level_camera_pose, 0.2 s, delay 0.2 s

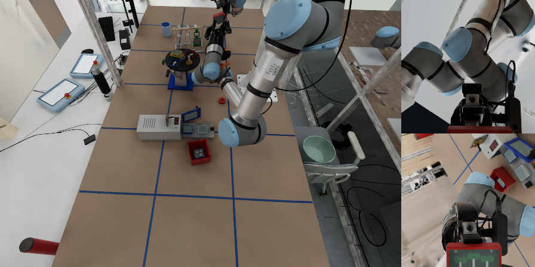R 114 523 1090, -8 42 -91, 53 79 32, 71. L 105 541 1052, 15 -31 94, -85 45 29, 56. Camera 1048, 1 83 55, 100 -1 0
R529631522492542409553579532071 L526635513515469594415545529056

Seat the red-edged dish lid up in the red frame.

R528632520492542410553578532072 L526635513515469594415545529016
